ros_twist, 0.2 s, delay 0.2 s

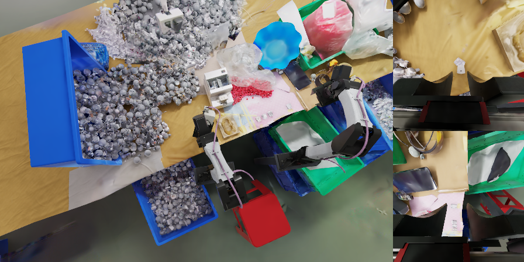R 298 -362 115, 13 -32 -94, -97 -23 -5, 54. L 231 276 54, 45 -2 -89, -36 -92 -16, 39. Camera 67 323 1117, 16 -2 -99, -16 -99 0

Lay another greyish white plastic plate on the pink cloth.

right_twist: {linear: {x: 0.000, y: 0.000, z: 0.000}, angular: {x: 0.00, y: 0.00, z: 0.00}}
right_gripper: {position: 0.055}
left_twist: {linear: {x: -0.002, y: 0.000, z: 0.000}, angular: {x: 0.00, y: 0.00, z: 0.00}}
left_gripper: {position: 0.040}
